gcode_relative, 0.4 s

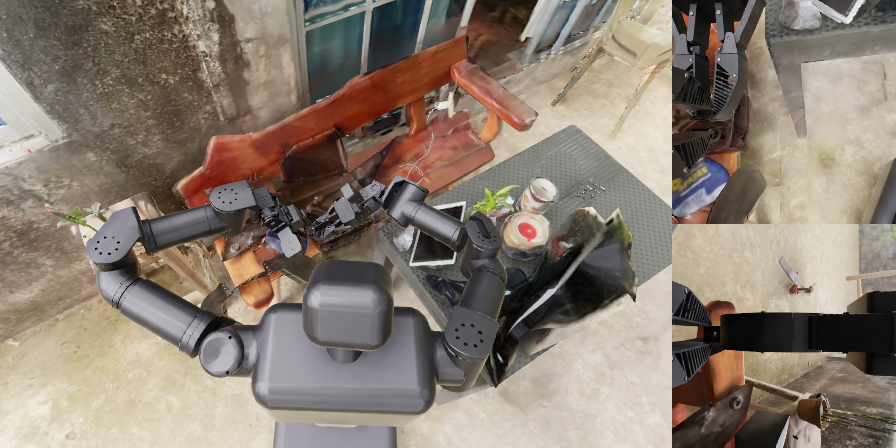R 409 90 154, -41 81 -42, 89 45 1, 13. L 394 114 182, 19 -38 -91, -41 81 -42, 18. Camera -151 22 1223, 49 0 -87, 3 -100 1

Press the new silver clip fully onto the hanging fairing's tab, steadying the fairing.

T1 G91 G1 X0.0 Y0.0 Z0.0 A0.0 B0.0 C0.0 S0.0
T2 G91 G1 X1.3 Y-0.5 Z-2.5 A0.1 B0.1 C0.2 S0.0
